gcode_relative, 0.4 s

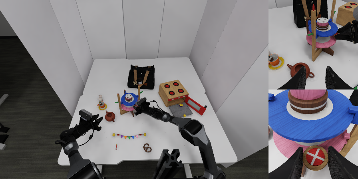R 481 76 122, 64 59 -49, 68 -74 -1, 34. L 303 305 255, 77 -46 -44, -51 -86 -1, 26. Camera -129 78 961, 68 1 -73, 0 -100 -2

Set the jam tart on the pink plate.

T1 G91 G1 X11.2 Y11.7 Z-8.2 A0.0 B0.0 C0.0 S22.8
T2 G91 G1 X0.0 Y0.0 Z0.0 A0.0 B0.0 C0.0 S26.9
